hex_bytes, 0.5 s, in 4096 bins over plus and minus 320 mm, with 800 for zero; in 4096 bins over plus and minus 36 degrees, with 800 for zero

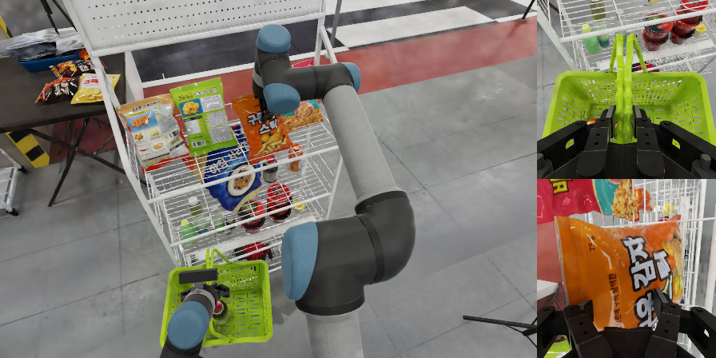R -24 572 786, -13 93 35, 31 37 -88, 55. L -172 864 333, -5 81 58, 99 -1 10, 19. Camera 1634, 0 76 66, 100 0 0

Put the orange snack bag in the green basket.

8037FD7FE80E7FF805E5D800800800800800800FF1
